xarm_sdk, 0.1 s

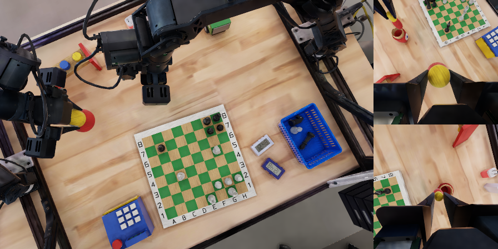R 100 16 121, 9 24 -96, 94 -35 0, 17. L 68 222 146, -21 -36 -91, -87 50 0, 40. Camera -115 16 704, 10 -5 -99, -42 -91 0
right.set_servo_cartesian([100.0, 16.0, 121.0, 179.8, -15.2, 69.5])
right.set_gripper_position(183)
left.set_servo_cartesian([67.7, 222.2, 145.8, 179.9, -24.8, -119.7])
left.set_gripper_position(424)

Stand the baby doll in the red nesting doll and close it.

right.set_servo_cartesian([110.9, 10.8, 113.8, 179.9, -15.0, 69.0])
right.set_gripper_position(32)
left.set_servo_cartesian([67.7, 222.3, 145.7, 179.9, -24.7, -119.6])
left.set_gripper_position(279)
